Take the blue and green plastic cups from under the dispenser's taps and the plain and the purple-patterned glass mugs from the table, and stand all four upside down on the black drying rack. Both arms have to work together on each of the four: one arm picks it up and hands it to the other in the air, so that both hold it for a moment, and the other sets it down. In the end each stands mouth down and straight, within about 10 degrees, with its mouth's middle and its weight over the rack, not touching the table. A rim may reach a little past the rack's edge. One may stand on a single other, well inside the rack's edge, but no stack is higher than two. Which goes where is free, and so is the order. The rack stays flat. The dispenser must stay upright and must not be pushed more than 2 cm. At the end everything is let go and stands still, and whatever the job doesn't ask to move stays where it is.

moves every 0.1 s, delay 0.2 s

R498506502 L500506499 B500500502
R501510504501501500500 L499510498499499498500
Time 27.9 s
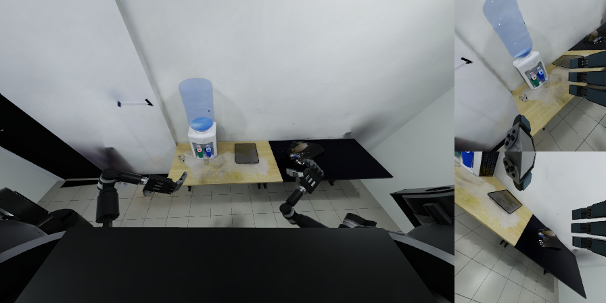C548 R618685372481577561402490482114e612643264 L395690361471530591595503530114e381643269 E500548

R501512504 L499511498
R501513504501501500500 L499511498499499498500
R500512504 L498511498
R500511504501500500500 L498511499
R501512504 L499511499499499498500
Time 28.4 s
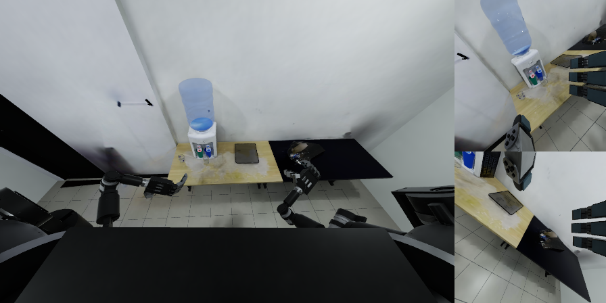C548 R616690374479576562402489481114e604643269 L395696359472533590595501530114e381643269 E500548

R503509503 L499507499
R502507503501501500495 L499507499500499499495
R501510504502501501495 L498510498500499499495
R501513503 L498511498499499498500
R497510507 L499511498
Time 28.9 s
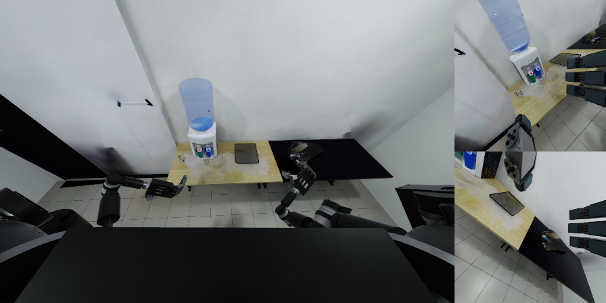C548 R614696376477574563403488479110e593641277 L395702358472535589595500530110e380643269 E500548

R500514504502501500500 L499513499499499498500
R501514503 L499513499
R502514503 L499513498499500498500
R503509503501501500500 L498509499
R503509503 L498509499
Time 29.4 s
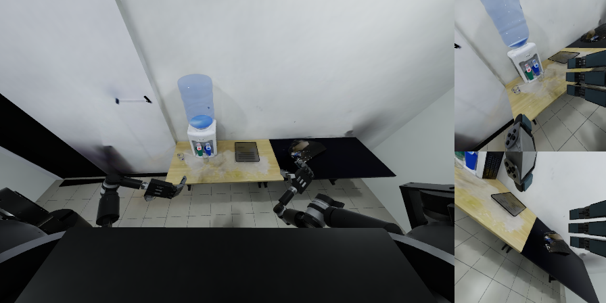C549 R613699376477573564403487479110e588641280 L397705355473538588595499530110e382647268 E500548

R501511503501500500500 L499511499500499499500
R501513503 L499513498499499498500
R501513504501501500500 L499512498
R501513504 L499512498499499498500
R501514503501501501500 L499513498
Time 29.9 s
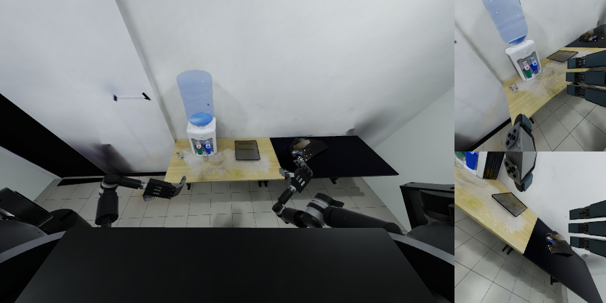C549 R611696378476572565403486479110e586640281 L396702355474540588596497529110e380645269 E500548

R501513503 L499513499499499498500
R503509503501501500500 L499509499
R503509503502501500496 L499508500500499499495
R501512503 L499511499500499499495
R501514503 L498513498500499498500
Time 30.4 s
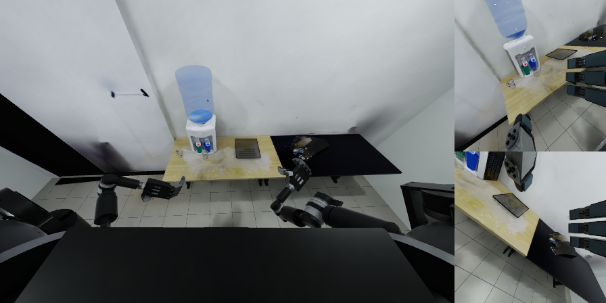C549 R611695377474570566404485478107e589640279 L399702350475543586595496530107e383646266 E500548

R501513504501500500500 L499513498499499498500
R501513504 L499512499
R501514503501501500500 L499512499499499498500
R501514504502501501500 L499513498
R503510503 L499509499
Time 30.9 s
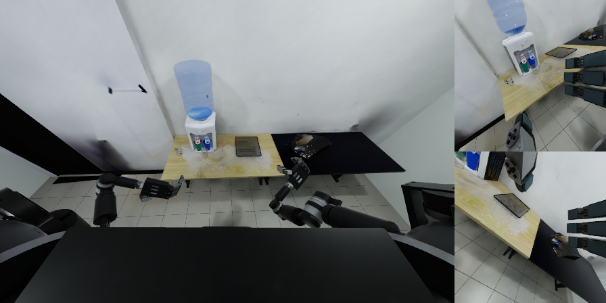C548 R608690384473569567404485477105e586637285 L397697353475545586595495531104e381643270 E500548

R503510502 L499509499500500499500e494511498
R501511503 L499510498499499498500e493514498
R501514504501501500500 L498513499
R501514504502501501500e497515506 L499513499500499498500
R501514503e497515506 L499513498499500498500
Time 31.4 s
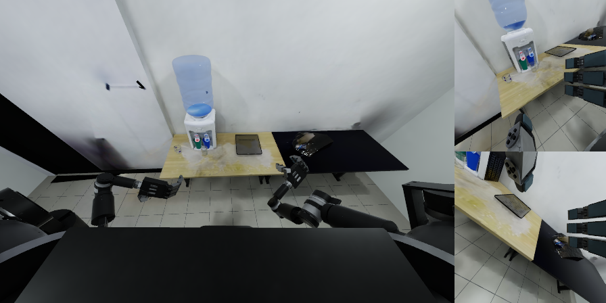C549 R603692386472567569404483477105e582641286 L395699354476548584595493531104e377648272 E500548

R500513504501500500500 L499512498
R501513504 L499512499499499498500
R503510502 L499509499
R503510503501501500495 L499509499500499499496
R501511504502501500495 L499510499500499499500
